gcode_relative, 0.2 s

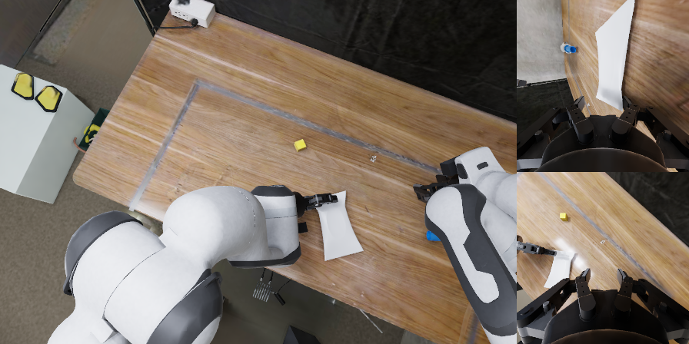R 636 -222 220, 24 23 -94, 70 -71 0, 55. L 533 -18 49, 46 -68 -57, -30 48 -82, 75. Camera 311 103 1036, 23 9 -97, 38 -93 0

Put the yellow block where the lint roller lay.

T1 G91 G1 X0.4 Y0.4 Z-0.1 A0.0 B0.0 C0.0 S54.8
T2 G91 G1 X-8.3 Y12.6 Z23.8 A1.5 B-2.1 C-2.1 S75.1
